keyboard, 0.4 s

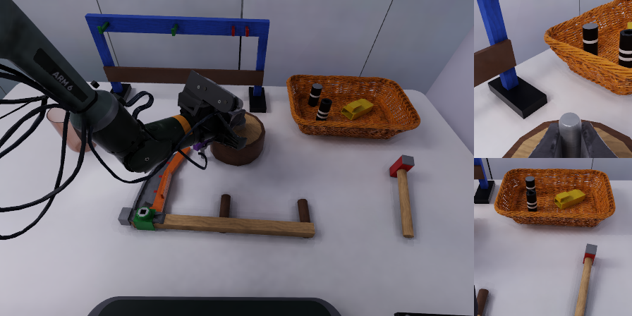R 281 165 129, 1 50 87, 100 -2 0, 100. L 10 337 415, 68 25 69, 71 0 -70, 12. Camera 439, 2 76 65, 100 -3 0

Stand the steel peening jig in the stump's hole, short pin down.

L> f3 x12
